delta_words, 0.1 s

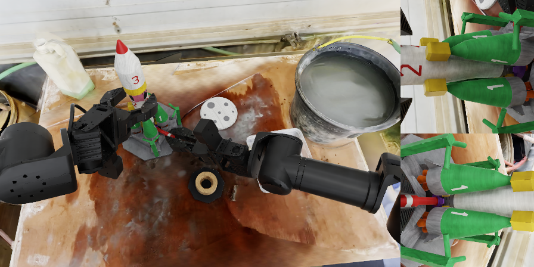R -86 722 339, -76 49 44, 50 0 87, 14. L -158 562 383, 23 49 84, -96 0 26, 72. Camera 761, 0 90 44, 100 0 0

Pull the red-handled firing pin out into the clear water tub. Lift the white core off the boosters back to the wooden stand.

R tipaway 0 close 14 L close 40
